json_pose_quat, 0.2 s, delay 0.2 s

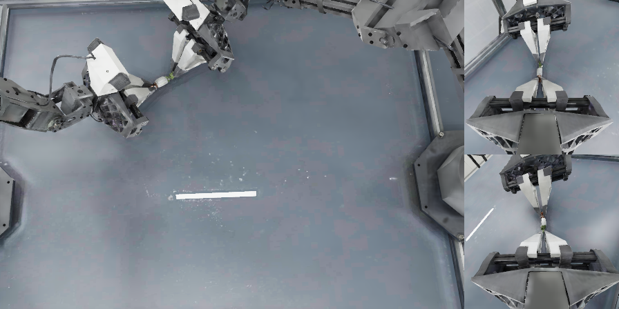R 249 68 31, -49 63 -60, 84 52 -14, 4. L 208 130 31, 46 -64 -62, -84 -55 -5, 7. Camera -147 -23 798, 28 -1 -96, -4 -100 0
{"right": {"position": [0.249, 0.068, 0.031], "rotation": [0.417, -0.462, -0.767, -0.158], "gripper": 0.004}, "left": {"position": [0.208, 0.130, 0.031], "rotation": [0.186, 0.786, -0.439, 0.394], "gripper": 0.007}}

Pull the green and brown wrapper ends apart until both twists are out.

{"right": {"position": [0.254, 0.064, 0.029], "rotation": [0.415, -0.467, -0.765, -0.156], "gripper": 0.000}, "left": {"position": [0.209, 0.133, 0.028], "rotation": [0.182, 0.790, -0.437, 0.390], "gripper": 0.000}}
